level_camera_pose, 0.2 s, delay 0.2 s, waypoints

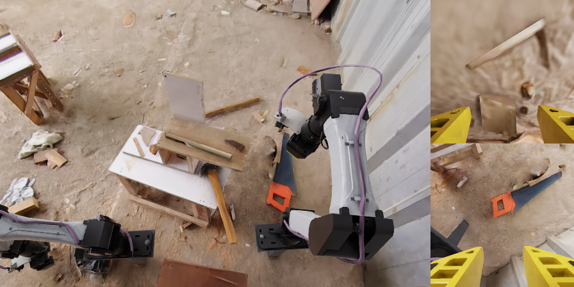R 235 622 386, -8 97 23, 62 -13 77, 35. L -668 1114 173, -4 100 1, -51 -3 86, 59. Camera 1132, 0 85 53, 100 0 0
R559655346492597523562487577035 L333779293496600501449497586059

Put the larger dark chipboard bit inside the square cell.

R558655346492597524562487577035 L336780293499600500449500586059
